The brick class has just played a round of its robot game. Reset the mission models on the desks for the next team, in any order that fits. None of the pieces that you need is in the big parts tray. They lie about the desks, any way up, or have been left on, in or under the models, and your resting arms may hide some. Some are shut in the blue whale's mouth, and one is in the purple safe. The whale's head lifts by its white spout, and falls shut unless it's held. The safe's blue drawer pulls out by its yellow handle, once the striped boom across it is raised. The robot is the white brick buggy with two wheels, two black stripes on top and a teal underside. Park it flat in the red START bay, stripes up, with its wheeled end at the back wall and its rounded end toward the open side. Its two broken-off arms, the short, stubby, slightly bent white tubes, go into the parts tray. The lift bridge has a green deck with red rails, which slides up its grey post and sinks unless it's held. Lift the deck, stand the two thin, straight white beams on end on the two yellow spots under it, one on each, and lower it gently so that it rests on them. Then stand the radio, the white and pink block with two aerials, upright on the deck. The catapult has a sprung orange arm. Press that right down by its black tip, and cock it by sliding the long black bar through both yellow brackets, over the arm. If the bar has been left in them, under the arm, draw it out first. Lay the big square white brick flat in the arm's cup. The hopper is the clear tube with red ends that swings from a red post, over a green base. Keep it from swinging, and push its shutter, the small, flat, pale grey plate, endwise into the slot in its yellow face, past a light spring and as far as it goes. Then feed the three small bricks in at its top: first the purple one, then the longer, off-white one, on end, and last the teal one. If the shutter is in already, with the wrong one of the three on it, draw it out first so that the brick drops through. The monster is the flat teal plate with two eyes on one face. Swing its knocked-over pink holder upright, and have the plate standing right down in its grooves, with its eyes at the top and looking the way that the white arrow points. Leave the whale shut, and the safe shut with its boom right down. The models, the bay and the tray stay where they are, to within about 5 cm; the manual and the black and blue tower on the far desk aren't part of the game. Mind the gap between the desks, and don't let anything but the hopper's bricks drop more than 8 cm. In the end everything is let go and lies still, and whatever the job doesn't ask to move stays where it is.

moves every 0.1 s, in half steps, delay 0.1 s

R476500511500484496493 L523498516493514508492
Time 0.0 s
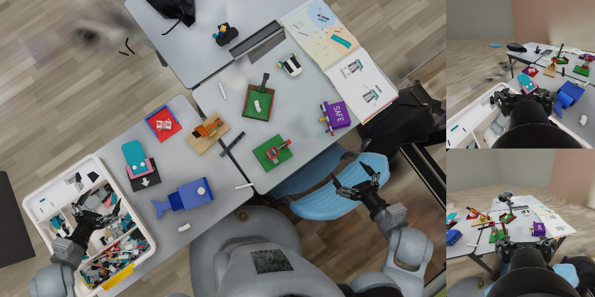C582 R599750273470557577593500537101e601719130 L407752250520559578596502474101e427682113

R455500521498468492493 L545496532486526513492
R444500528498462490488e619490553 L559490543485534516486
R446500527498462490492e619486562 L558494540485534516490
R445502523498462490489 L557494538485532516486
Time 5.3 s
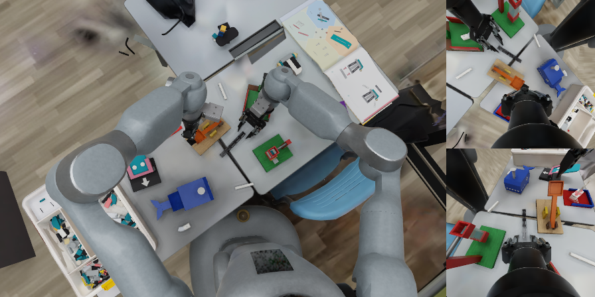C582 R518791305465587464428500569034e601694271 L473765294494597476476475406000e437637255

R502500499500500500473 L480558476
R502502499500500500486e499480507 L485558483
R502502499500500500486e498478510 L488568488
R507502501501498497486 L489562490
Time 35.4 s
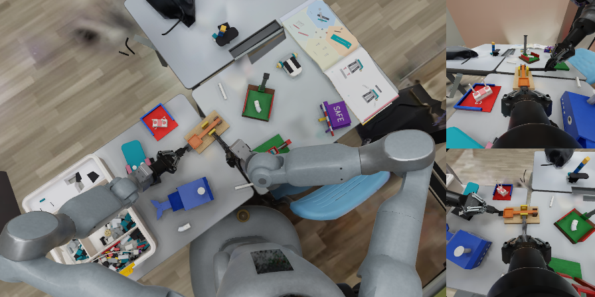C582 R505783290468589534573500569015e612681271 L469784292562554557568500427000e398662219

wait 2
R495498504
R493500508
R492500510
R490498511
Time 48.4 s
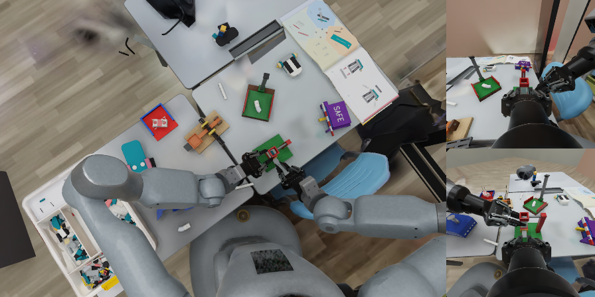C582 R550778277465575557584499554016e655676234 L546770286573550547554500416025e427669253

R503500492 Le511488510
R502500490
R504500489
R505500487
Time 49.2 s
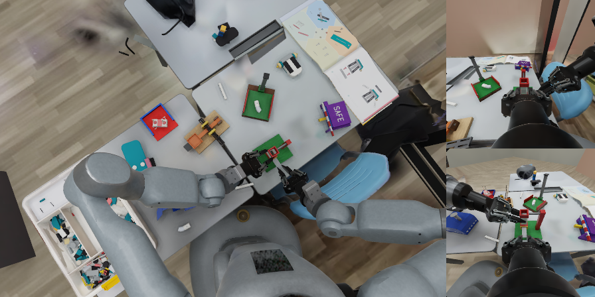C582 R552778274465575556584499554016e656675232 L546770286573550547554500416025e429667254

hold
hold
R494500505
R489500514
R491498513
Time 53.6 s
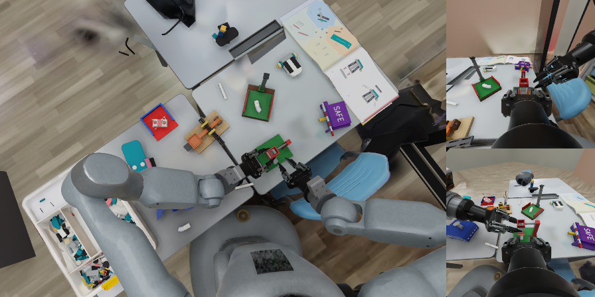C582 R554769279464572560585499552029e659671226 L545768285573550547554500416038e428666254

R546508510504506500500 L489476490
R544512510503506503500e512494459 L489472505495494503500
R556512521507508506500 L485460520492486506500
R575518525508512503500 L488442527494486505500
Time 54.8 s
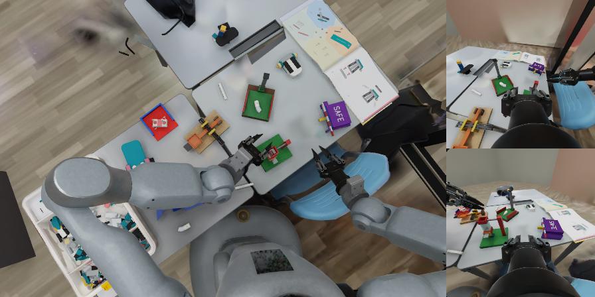C582 R586773291471558576593499536027e665665208 L538754297554565554574495433041e426651251

R550514512505508502500 L498494534494488505500
R547516511504506500500 L496494535496486506505
R558514520508508503500 L492500541491482509505
R572520522508510503500 L497496546490480507500e522504514
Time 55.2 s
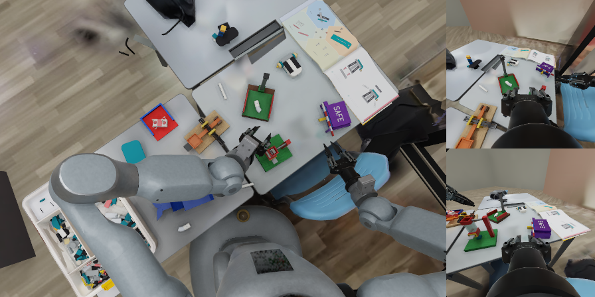C582 R595775295474553581595499531026e665665207 L537754303545570556581495441042e429650254

R548514513505506502500 L495494537495486504500e510506508
R519508502 L495508542492482506500
R500504496 L487522559485472511500
R498502496 L493532567485472511500
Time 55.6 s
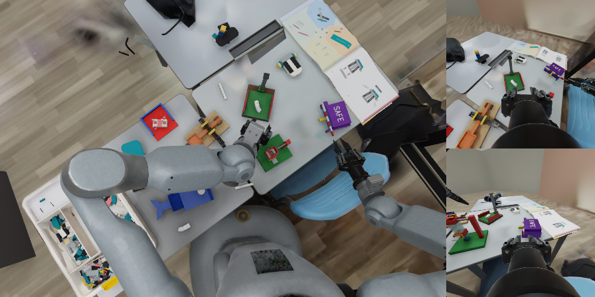C582 R605777299477549584596499526026e665665208 L535756312531578555589495455045e435651257

R498502496 L493544561489476509500
R498502496 L492546550490478507500
R498502496 L493542536492484506500
R498502496 L495534527495490504500e515542509
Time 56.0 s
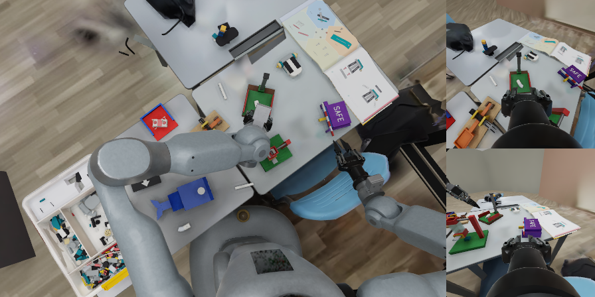C582 R605777298477549584596499527026e665665208 L534765322517584551596498471045e445656263

L495532518497492503500e506544504
L497526517498494501500
L499518516498496501500
L499514512
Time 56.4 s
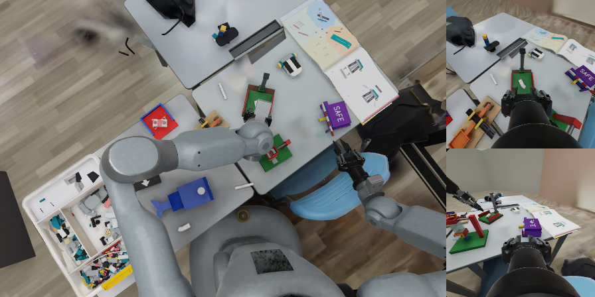C582 R605778298477550584596500527026e665665208 L533771325513586550597499476045e447663264

L499512507498496501500
L498512505e499526498
L499510507e497528499
L499510507498496501500
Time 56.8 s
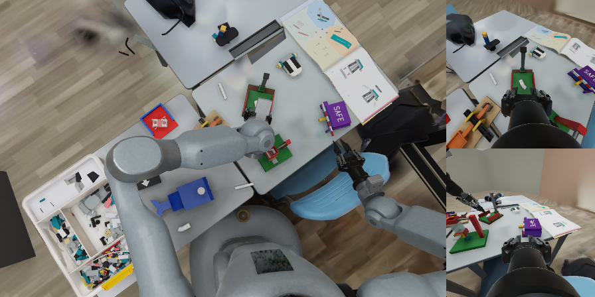C582 R605778298477550584596500527026e665665208 L533774326512586549597500477045e448666264

L497508508
Re502502490 L500508504
Re502502490 L499504503
hold
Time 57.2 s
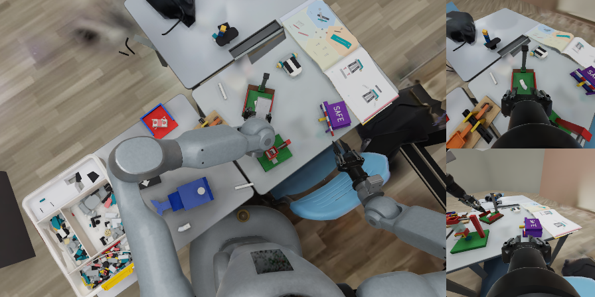C582 R604778298477550584596500527026e665666208 L532776327511587549598500479045e449668264

hold
R503498503
R503498503
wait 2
R499506516
R495514527
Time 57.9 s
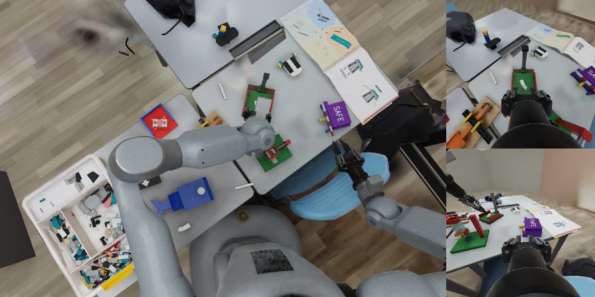C582 R605778298477550584596500527026e665666208 L532776327510587549598500479045e449668264

R491512528
R496508524
R496506520
R495506518
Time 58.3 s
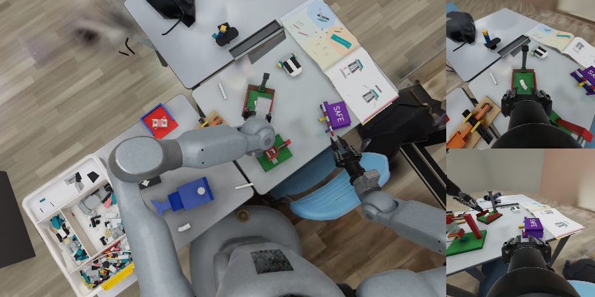C582 R604781302477550583596500527026e664669211 L532776327510587549598500479045e449668264

R496504515
R498504514
R498504514
R498502514
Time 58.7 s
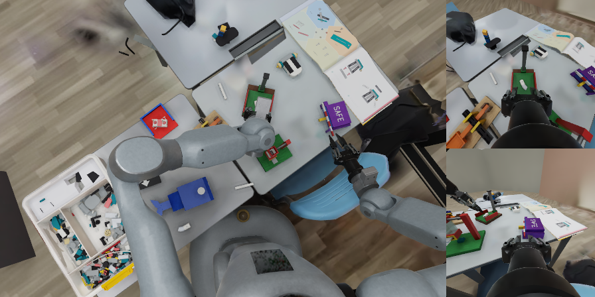C582 R603782304477550583596500527026e664670213 L532776327511587549598500479045e449668264

R497502512
R498500510500500500495
R499498507500500500495
R498496505500500500495
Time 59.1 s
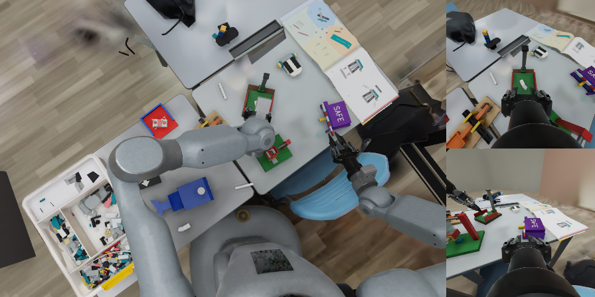C582 R603783306477550583596500527023e663671214 L532776327511587549598500479045e449668264

R500498504500500500495
R500498504502500499495
R500498504502500499495
R499498503500500500495
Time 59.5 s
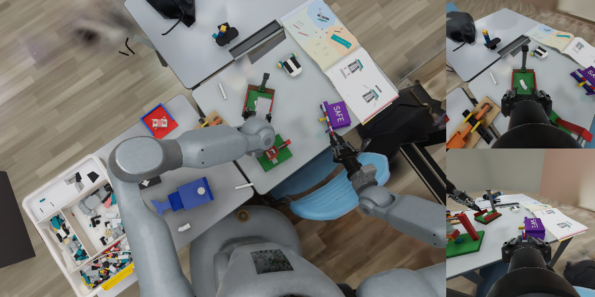C582 R603783306477550583596499527017e663671214 L532776327511587549598500479045e449668264

R499498503500500500495
R499498503500500500495
R499496503501500502495
R499496503501500502495
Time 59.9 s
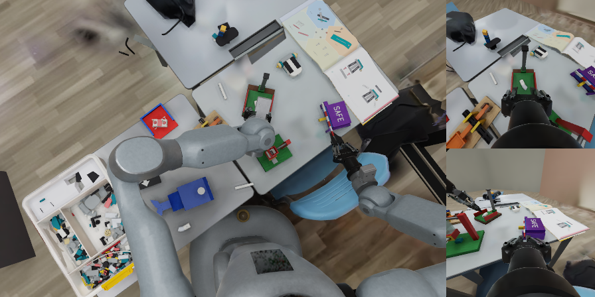C582 R602783306477551583596500527010e663671214 L532776327511587549598500479045e449668264

R502498504502500499495
R502498504502500499495
R499498503500500500495
hold
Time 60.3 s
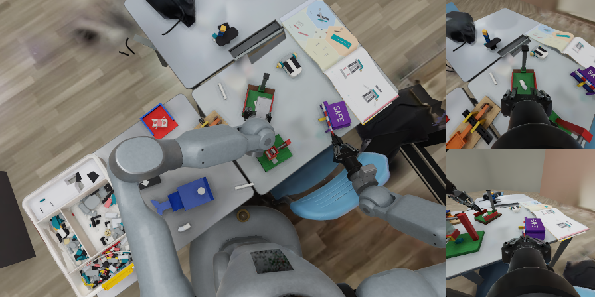C582 R603783306477550583596500527005e663671214 L532776327511587549598500479045e449668264

hold
R499498503500500500509
hold
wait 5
R499468507 L502506504500486500500
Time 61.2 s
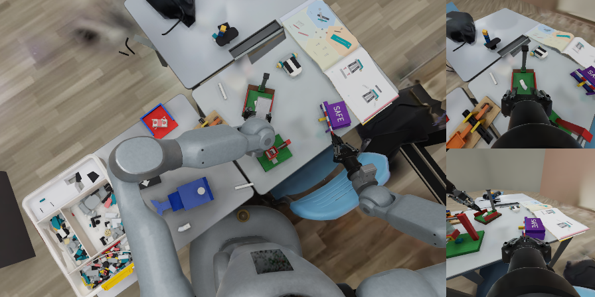C582 R603783306477551583596500527005e663671214 L532776327511587549598500479045e449668264

R498438510 L503514507500474500500
R498446510 L506512504498480501500
R495448518 L502510508500478500500
R494442525 L501510511500472500500
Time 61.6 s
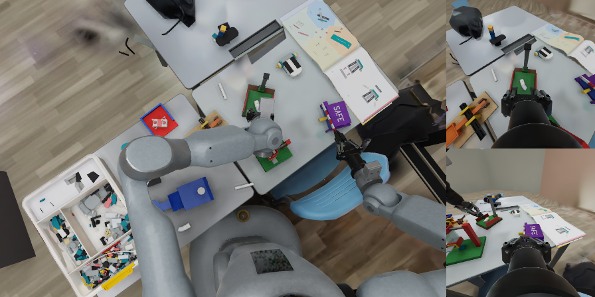C582 R602775308477550583596499527005e665667209 L533778328504587549600500490045e453671265

R493450523 L503512503498480501500
R492454530 L502512510500478500500
R489452538 L499518512500472500500
R490456535 L503516505500480500500
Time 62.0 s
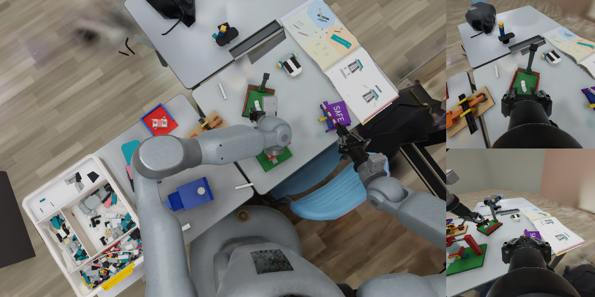C582 R601764313477551583596500527005e666664206 L534780330494587550599500511045e460676266

R489466538 L497518512500490500500
R488474541 L494524516
R488470545 L495524513500496500500
R490484535 L494514507
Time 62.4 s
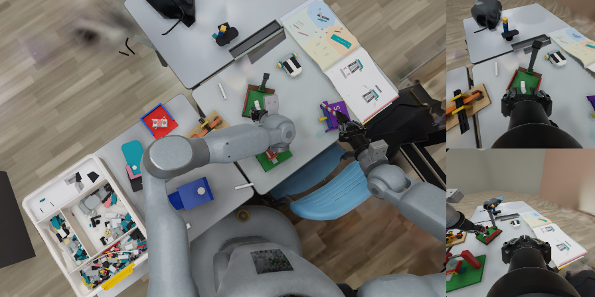C582 R598757322477550583596500527005e665664207 L534784332491587549598500517045e464680267

R492490530 L497504503
R494496525
R495498518
R496500515
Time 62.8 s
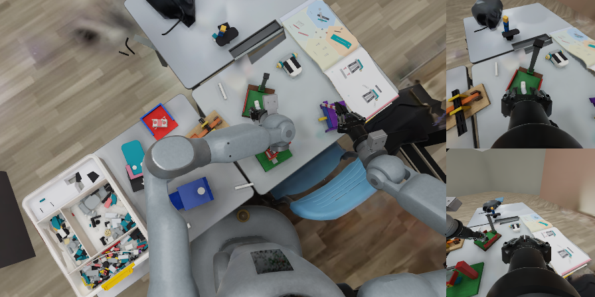C582 R597754328477550583596500527005e665665210 L534786333491587549598500518045e465681266

R497502512
R498502510
R499502507
R498504505
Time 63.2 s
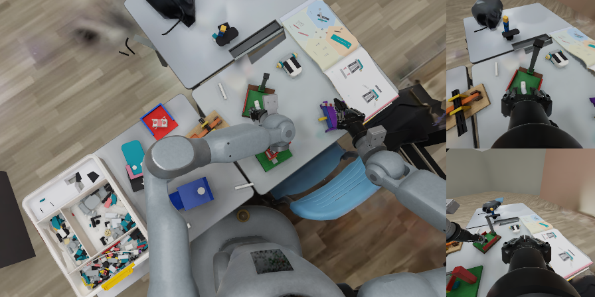C582 R596753330477550583596500527005e664666212 L534786333491587549598500518045e465681266

R498504505 L500500500500500500460
R499504507 L500500500500500500460
R500504504 L500500500500500500467
R500506500 L500500500500500500482
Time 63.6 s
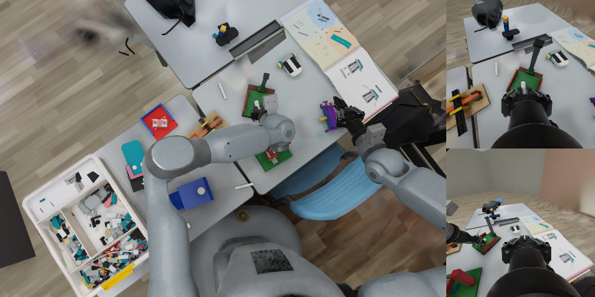C582 R595753332477550583596500527005e664666213 L534786333491587549598500518019e465681266

R501506497500500500519 L500500500500500500482
R501506497500500500519 L500500500500500500482
R501508497499500498513
R500510496
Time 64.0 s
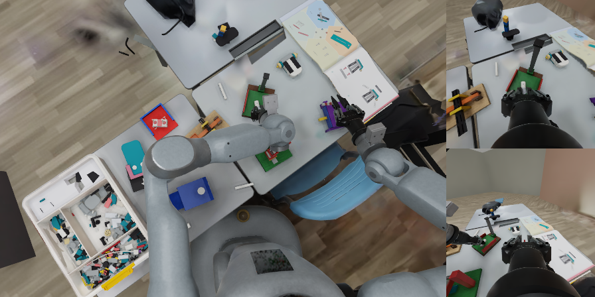C582 R595752332476549584596500527020e664666213 L534786333491587549598500518019e465681266

R500510496
R502508495
R502508495e501508493
R502508495
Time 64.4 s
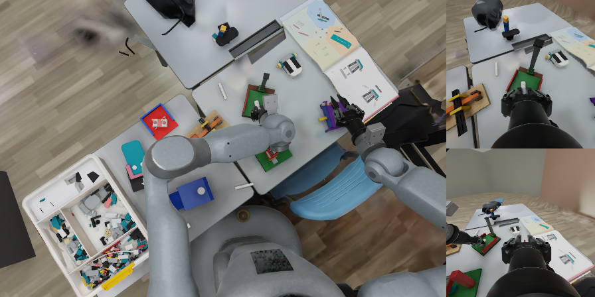C582 R595752332477549584596499527023e664666213 L534786333491587549598500518019e465681266

R502508495
R503508497
R503506497
R503506497
